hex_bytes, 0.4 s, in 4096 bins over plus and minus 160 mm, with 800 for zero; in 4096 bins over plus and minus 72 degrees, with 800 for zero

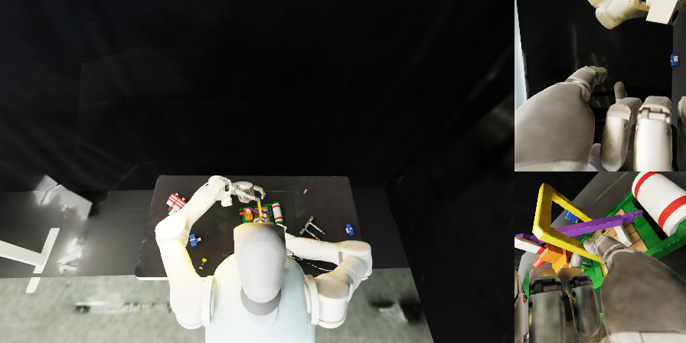R 36 1284 523, -15 18 97, 99 -1 15, 8, tips -33 -88 197, -29 -100 196, -18 -76 102, 2 -77 94, 20 -85 82. L 32 1101 548, 73 -4 -68, 57 58 58, 20, tips -45 85 194, -43 112 194, -20 77 100, 0 79 94, 18 86 83. Camera 1366, 1 84 54, 100 -1 0

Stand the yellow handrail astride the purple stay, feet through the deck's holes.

7D57F57F7821811814FFF800800800800800800800800800800800800800800800800800800800800800C50800800800800800800800800800800800800800800800
